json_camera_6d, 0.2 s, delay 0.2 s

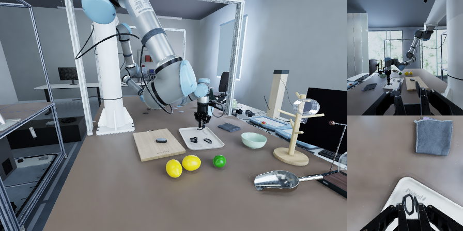R 197 73 1146, 0 95 30, 64 23 -73, 30. L -154 -266 1435, 29 29 -91, -96 9 -28, 46. Camera 464, 0 -95 -31
{"right": {"position": [0.197, 0.073, 1.146], "rotation": [0.765, -0.198, 0.613, 0.644, 0.231, -0.729], "gripper": 0.030}, "left": {"position": [-0.154, -0.266, 1.435], "rotation": [0.004, -0.953, -0.303, -0.956, 0.086, -0.281], "gripper": 0.046}}

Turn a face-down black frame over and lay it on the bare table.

{"right": {"position": [0.198, 0.070, 1.147], "rotation": [0.762, -0.203, 0.615, 0.648, 0.233, -0.725], "gripper": 0.000}, "left": {"position": [-0.154, -0.266, 1.435], "rotation": [0.002, -0.953, -0.304, -0.956, 0.087, -0.280], "gripper": 0.046}}
